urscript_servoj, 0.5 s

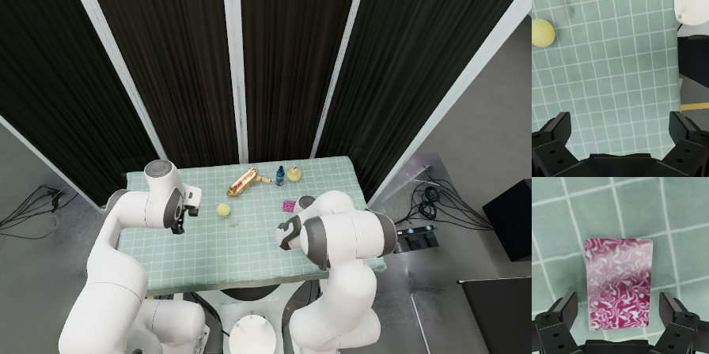R joints 5 15 2 -154 -3 169 60, 396 -197 19, -1 0 -100, -100 9 1, 70. L joints 0 -40 -1 -154 1 113 45, 330 248 317, 0 2 -100, -100 2 0, 85. Camera -82 -40 1265, 54 0 -84, 3 -100 2
servoj([0.0825, 0.2630, 0.0414, -2.6941, -0.0579, 2.9509, 1.0514]) # right
rq_move(45) # right
servoj([0.0017, -0.7049, -0.0162, -2.6819, 0.0129, 1.9724, 0.7854]) # left
rq_move(0) # left

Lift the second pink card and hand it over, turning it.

servoj([0.0730, 0.2335, 0.0603, -2.6194, -0.0495, 2.8480, 1.0505]) # right
